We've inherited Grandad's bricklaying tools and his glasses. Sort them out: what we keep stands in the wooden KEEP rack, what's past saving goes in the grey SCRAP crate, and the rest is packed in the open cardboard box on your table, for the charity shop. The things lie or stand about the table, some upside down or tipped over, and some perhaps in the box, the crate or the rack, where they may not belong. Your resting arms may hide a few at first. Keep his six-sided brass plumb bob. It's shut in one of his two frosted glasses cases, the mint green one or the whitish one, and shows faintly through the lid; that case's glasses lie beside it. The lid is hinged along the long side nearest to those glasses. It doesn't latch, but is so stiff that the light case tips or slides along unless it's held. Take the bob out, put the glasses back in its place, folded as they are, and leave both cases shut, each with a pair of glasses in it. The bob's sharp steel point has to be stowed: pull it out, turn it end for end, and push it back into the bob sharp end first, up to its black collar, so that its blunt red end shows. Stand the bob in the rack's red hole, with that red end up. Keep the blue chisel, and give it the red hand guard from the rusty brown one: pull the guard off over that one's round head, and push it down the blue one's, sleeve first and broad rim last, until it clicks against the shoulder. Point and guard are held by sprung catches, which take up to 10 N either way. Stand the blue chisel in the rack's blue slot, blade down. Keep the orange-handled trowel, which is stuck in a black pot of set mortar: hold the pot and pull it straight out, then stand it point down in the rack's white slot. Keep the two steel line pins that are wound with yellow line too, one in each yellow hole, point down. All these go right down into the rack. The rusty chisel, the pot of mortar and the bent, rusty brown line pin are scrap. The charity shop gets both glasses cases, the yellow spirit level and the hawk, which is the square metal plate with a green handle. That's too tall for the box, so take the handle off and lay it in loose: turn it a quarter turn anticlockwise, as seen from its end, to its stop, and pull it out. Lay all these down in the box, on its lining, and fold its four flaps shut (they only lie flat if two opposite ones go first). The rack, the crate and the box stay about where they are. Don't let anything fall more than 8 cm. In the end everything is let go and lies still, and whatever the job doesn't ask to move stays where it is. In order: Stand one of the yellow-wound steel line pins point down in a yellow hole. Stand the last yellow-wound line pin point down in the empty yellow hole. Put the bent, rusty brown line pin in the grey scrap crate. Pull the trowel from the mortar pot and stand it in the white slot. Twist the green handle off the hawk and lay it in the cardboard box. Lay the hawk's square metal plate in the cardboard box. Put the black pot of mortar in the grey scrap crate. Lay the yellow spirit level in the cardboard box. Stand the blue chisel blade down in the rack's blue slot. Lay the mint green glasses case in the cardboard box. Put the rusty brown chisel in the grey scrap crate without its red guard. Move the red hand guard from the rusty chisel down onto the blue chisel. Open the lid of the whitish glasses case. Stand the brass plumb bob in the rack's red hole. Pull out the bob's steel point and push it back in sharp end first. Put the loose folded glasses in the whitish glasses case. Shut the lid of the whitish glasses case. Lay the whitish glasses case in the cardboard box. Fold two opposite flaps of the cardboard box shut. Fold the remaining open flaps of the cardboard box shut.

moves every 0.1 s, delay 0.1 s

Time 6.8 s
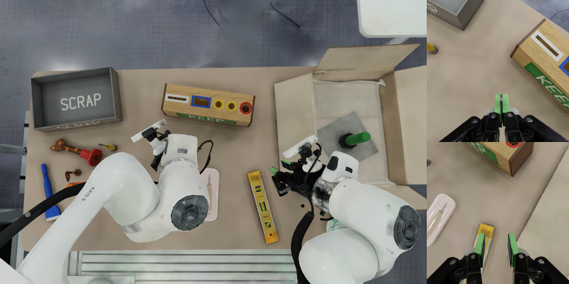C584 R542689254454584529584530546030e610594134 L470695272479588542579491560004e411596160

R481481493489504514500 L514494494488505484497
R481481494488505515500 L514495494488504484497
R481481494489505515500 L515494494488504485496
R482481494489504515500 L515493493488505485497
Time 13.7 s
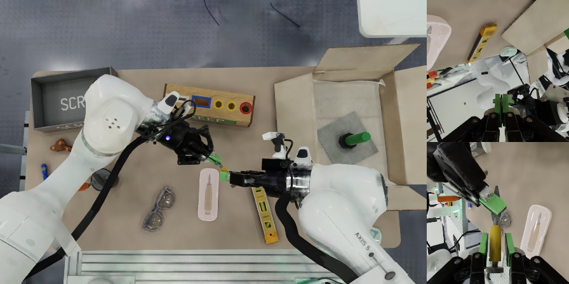C584 R507680249417554510555583505027e603594147 L505683258577542453563455563004e407609189

R499499498 L498501504
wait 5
R500500502
R499500505
R499500506
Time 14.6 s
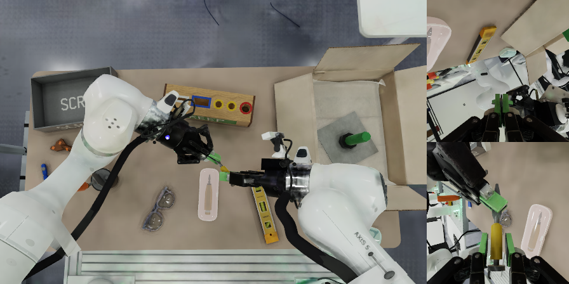C584 R506679249416554509555584505027e603594147 L504683259578542454563455564004e407609189

R499502504500500499473
R499502502500500499473
R499500501500500499475
R499500501500501500484
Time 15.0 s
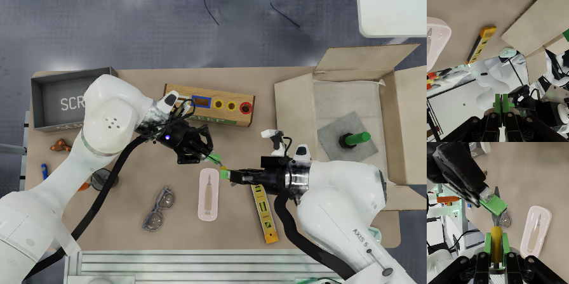C584 R506679250417555509555583505015e602594148 L504683259578542454563455564004e407609189

R499500501500501500485
R499500501500500500485
hold
hold
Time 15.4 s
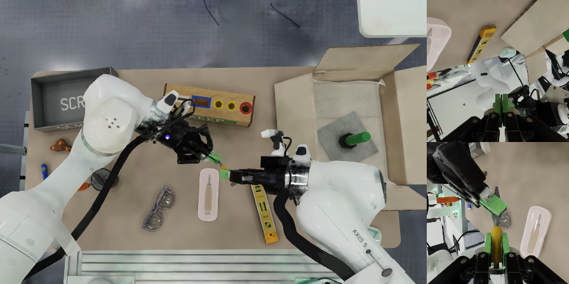C584 R506679251417555509555583504015e602594148 L504684259578543454563455564004e407609189

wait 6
L500500499500500499516
L500500499500500499516
L500500499500500500515
R502501499 L498500502500499500505
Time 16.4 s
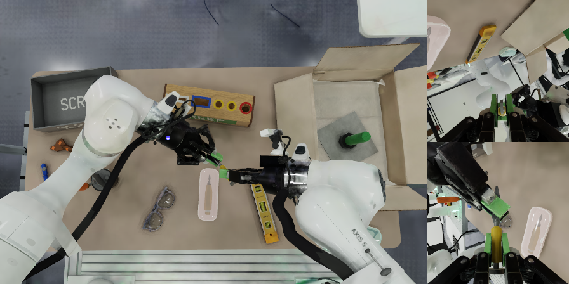C584 R506679251417555509555583505015e602594148 L504683258578542453562455564017e407609189

R502501499 L498500501
L499500500
hold
hold
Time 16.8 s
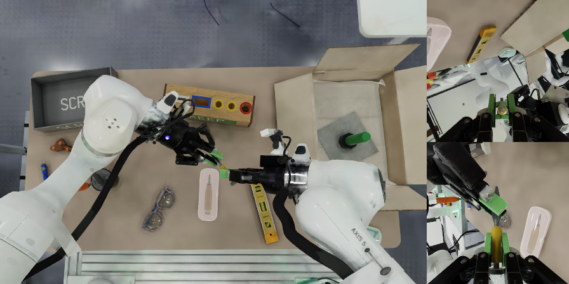C584 R506680251417555509555583505015e602594148 L504684258578542454562455564020e407609189

hold
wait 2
L492495505
L486492509
L483491509
